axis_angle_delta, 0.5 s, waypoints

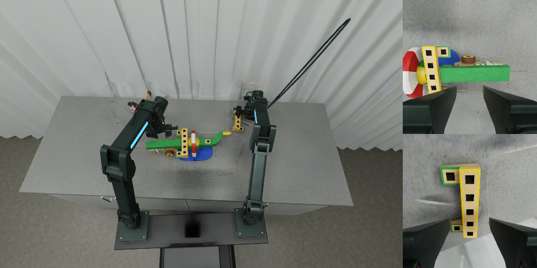R 569 -304 82, 31 27 -91, 16 93 32, 57. L 362 137 248, -1 -1 -100, 0 100 -1, 39. Camera -93 -45 1137, 46 -1 -89, -3 -100 -1

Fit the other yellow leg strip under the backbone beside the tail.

right position: 0.6 0.4 -1.5; rotation: -0.03 -0.78 0.63 0.7; gripper: 5.8
left position: 0.0 0.0 0.0; gripper: 4.0
